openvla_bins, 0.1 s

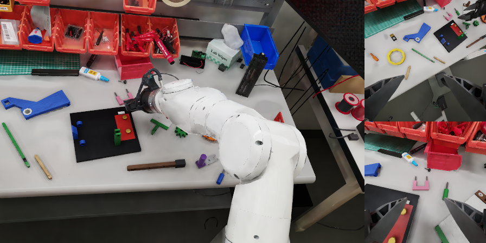R -139 -64 1022, -48 -7 87, 84 -31 44, 79. L -496 -7 658, 4 37 93, 94 31 -16, 82. Camera 858, 18 -58 -79

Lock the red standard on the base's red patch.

122 127 133 129 128 128 239 128 128 128 128 128 128 253
